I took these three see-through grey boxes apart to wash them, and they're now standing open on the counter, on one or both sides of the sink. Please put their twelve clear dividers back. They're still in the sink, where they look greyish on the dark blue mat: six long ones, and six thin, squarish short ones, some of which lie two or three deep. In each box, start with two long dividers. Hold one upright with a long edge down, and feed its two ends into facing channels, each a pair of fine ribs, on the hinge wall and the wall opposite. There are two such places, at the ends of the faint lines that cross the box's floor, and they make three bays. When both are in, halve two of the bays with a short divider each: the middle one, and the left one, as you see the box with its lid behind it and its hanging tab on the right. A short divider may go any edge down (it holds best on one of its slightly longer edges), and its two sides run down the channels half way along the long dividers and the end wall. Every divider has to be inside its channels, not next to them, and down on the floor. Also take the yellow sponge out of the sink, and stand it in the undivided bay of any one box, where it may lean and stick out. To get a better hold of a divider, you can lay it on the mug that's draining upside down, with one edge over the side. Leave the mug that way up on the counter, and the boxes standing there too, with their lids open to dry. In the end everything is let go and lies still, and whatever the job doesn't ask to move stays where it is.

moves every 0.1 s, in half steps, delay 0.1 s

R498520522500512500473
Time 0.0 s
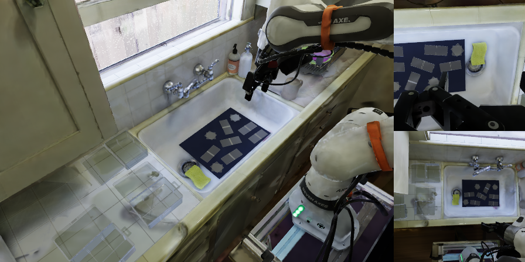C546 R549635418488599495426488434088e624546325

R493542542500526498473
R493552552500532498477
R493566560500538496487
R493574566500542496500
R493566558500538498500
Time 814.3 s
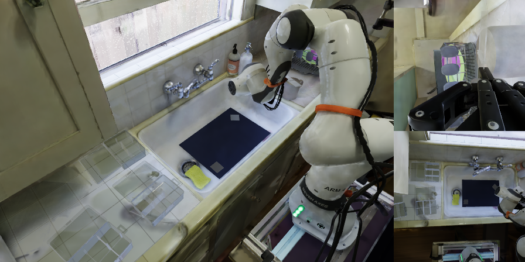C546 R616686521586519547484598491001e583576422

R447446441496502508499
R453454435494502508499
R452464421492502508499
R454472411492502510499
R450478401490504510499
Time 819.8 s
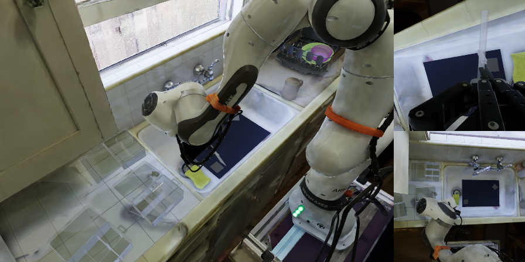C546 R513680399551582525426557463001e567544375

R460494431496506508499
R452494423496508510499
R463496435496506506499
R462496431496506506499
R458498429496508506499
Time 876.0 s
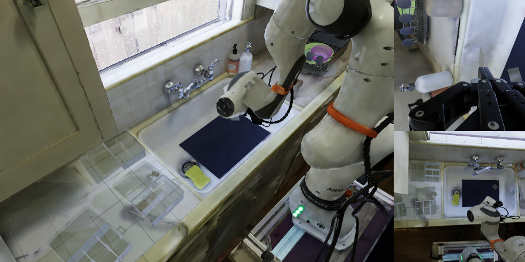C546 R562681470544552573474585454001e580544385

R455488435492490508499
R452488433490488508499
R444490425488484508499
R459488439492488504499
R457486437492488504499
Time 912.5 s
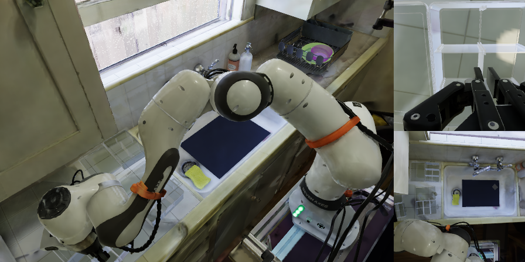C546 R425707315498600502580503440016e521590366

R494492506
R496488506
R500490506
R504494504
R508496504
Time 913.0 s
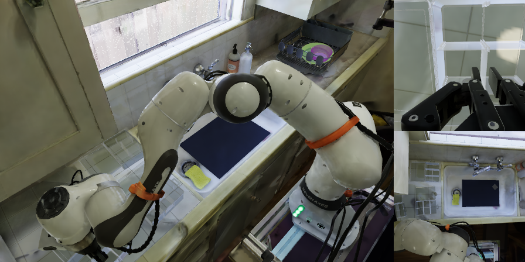C546 R423707315498600502580503440018e520591366

R506496502
R506496502
R504474502
R502454500
R498438492
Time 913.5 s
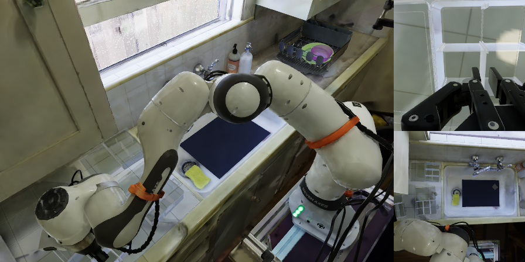C546 R423705315498600503580503440018e521590365

R498430482
R497430472
R495434466
R497456474
R500476482
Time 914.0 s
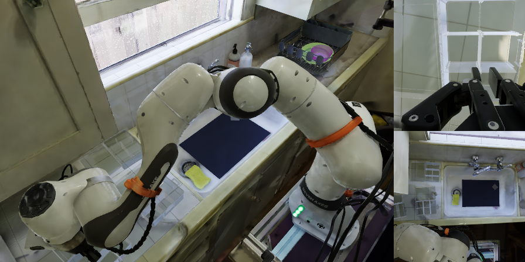C546 R422693311497600505580505440018e522586364

R504492492
R504500496
R504502498
R504502498
hold
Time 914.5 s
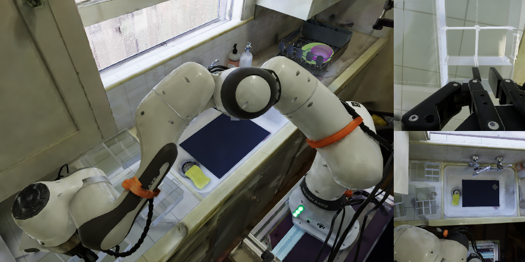C546 R422692310498600504580504440018e522586363

hold
hold
hold
hold
hold
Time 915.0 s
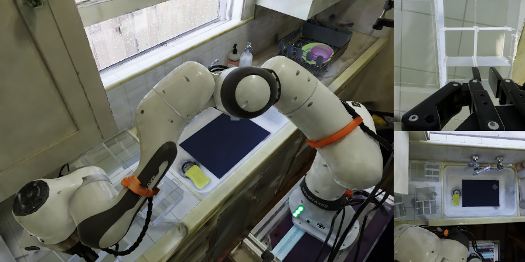C546 R422692311499600503580503440018e522585363

hold
R522500516500508502540
R543498539498518502540
R565498557498526502539
R563492553500524502530
R573488560502526502520
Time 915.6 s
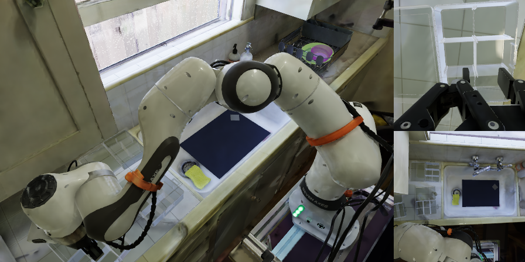C546 R426694317500600502576501435050e524582367

R579484558502528504511
R587484560502530504500
R577484550502524504500
R579486554502526504500
R581486558502528504500
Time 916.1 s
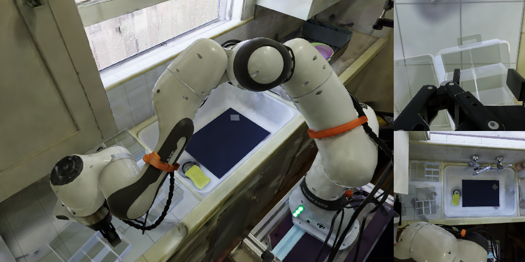C546 R436693327501600502566501425061e531574375

R587488564502532504500
R573488552502526504500
R575488554502526504500
R577488556502528504500
R583488562502532504500
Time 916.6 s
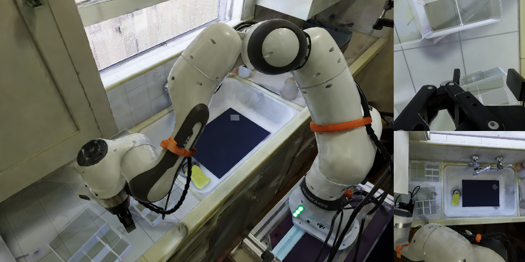C546 R446693338501600501554500416061e539566379

R569488550504526504500
R569490554504526504500
R571490556504528506500
R577492564502530506500
R565492551502526506500
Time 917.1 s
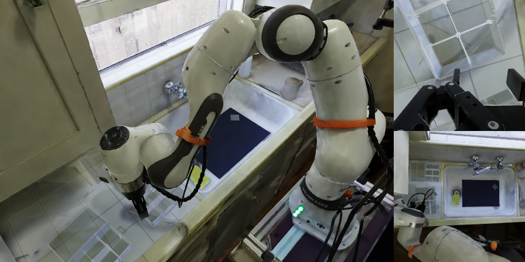C546 R456693349501600501541500409061e546560382

R565494555504526504500
R567494558504528504500
R571496564504530504500
R559494551504526504500
R559496557504526504500
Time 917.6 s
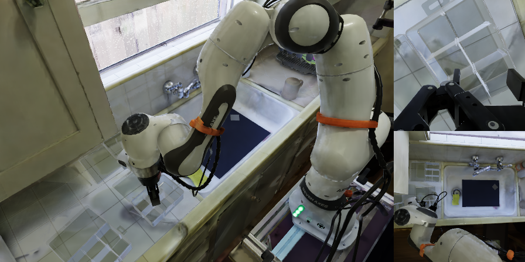C546 R466694361502600501527500404061e553555383

R561498561504528504500
R564502569504532506500
R555500555504526506500
R557502559504526504500
R557502561504528504500
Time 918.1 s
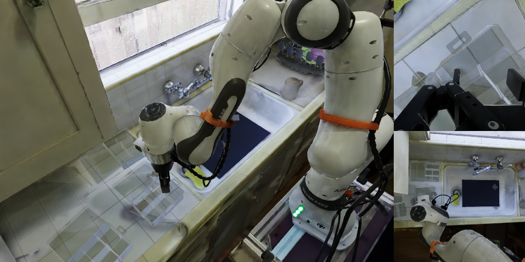C546 R473696372502600500514500401061e559552384

R560504569504530504500
R551502555504526504500
R551504557504526504500
R551504559504528504500
R554508567504530504500
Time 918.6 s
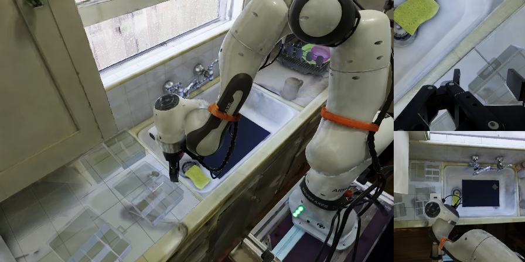C546 R482699385502600500498500400061e563550386

R547504553504524504500
R547506555504526504500
R547508557504528504500
R550510567504530504500
R543508553504524504500
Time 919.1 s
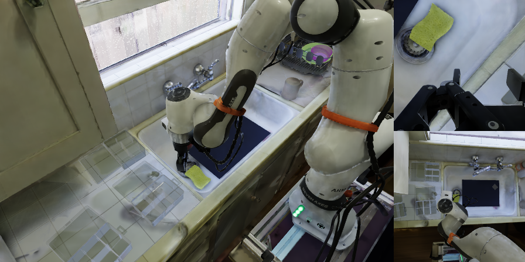C546 R490702398501600500483501402061e566550388

R545508557504526504500
R545510557504526504500
R549514565504530504500
R539512551502524502500
R539514553502524502500
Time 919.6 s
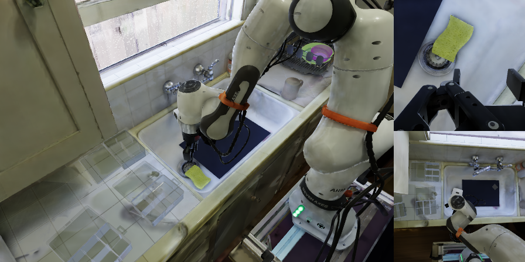C546 R498704412501600501468502405061e568551391

R539518555502526504500
R541522563502528504500
R531522551502524504500
R531524555500524504500
R529524559500526504500
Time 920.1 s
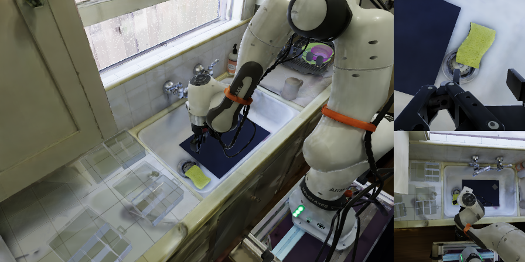C546 R506706424502600502455502411061e571552395

R530526569500528504500
R523522557500524504500
R523526559500524504500
R525526561500526504500
R528528569502530504500
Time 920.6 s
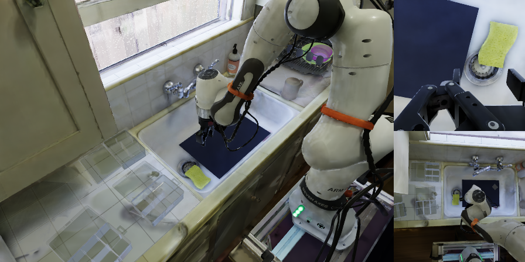C546 R513710437502600502443502418061e573554400

R521524554500524504500
R523526557500526504500
R523528561500528506500
R526530571500530506500
R521526556500524504500
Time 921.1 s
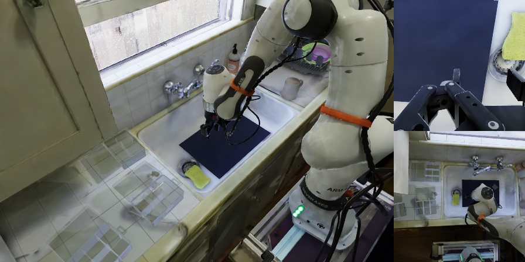C546 R519712448502600502432503427061e575557404

R521528558500526504500
R523528561500528504500
R526530569500530504500
R521526556500526504500
R523528561500526504500
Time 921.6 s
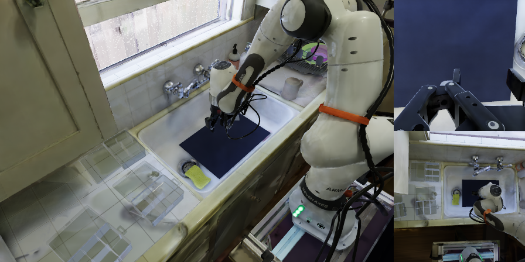C546 R526716462501600502421502438061e578562410

R525530563500528502500
R528530571498530502500
R523528557498526502500e519536536
R527528559498526502500
R529530563498528500500
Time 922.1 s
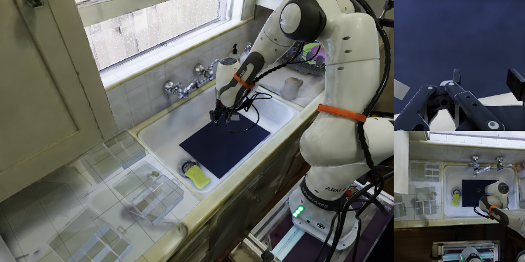C546 R533719475500600503413502450061e580567415

R532532571498530500500
R523528557498526500500
R525530559498526500500
R527532563498528500500
R532532573498532500500
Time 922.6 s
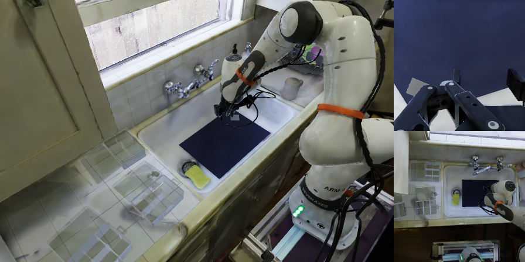C546 R539723487500600503407501463061e583573420

R525528559498526500500
R527530563498526500500
R529532565496528500500
R532534573496532500500
R525532561498526500500
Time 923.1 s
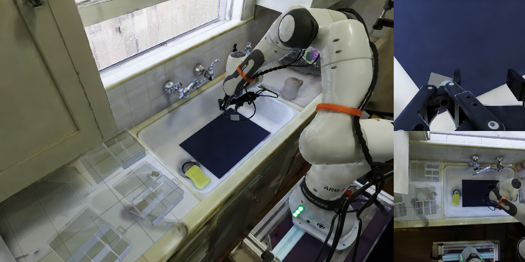C546 R546726500501600503403501478061e585579424

R527534565498528500500
R528538567498528500500
R534538575498532500500
R525534561498526500500
R525546559498526500500
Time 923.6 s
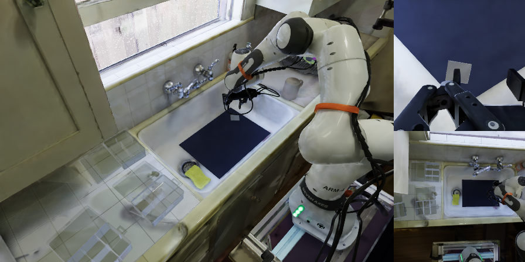C546 R552729512501600503400501490061e586587428

R521552552498524500500
R521556550498524500500
R513550536498518500500
R509550526498514500500
R504550516498512500500
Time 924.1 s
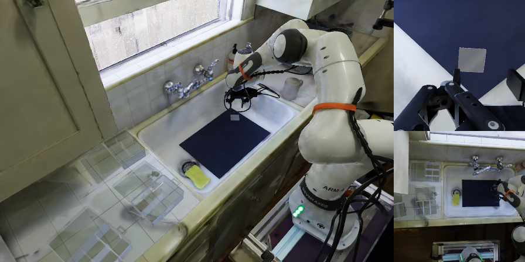C546 R557736521501600503400501501061e587597432

R502548510498510500500
R502544508498510500500
R502540506498510500500
R502536504498510500500
R502532504498508498500
